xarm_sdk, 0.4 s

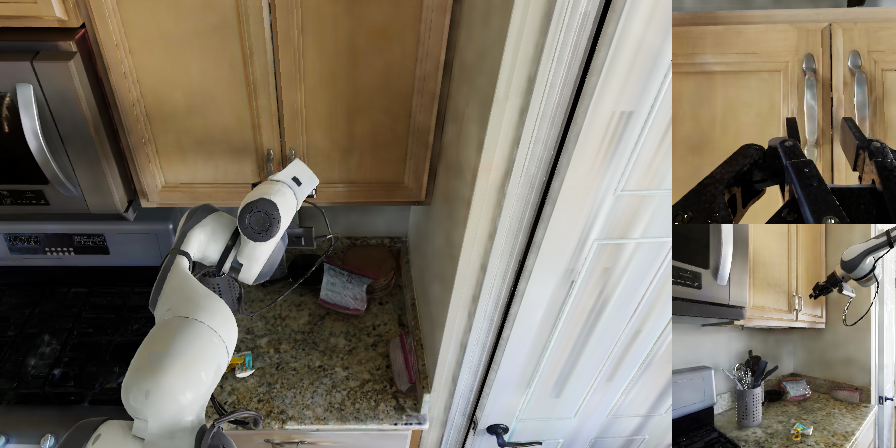R 675 -111 631, 90 -2 -43, 2 100 1, 36. Camera -247 -249 1290, 77 3 -64, 4 -100 0
arm.set_servo_cartesian([674.8, -110.6, 631.1, 179.0, 64.3, 177.8])
arm.set_gripper_position(344)

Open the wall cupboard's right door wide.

arm.set_servo_cartesian([678.8, -111.9, 635.1, 180.5, 65.1, 179.5])
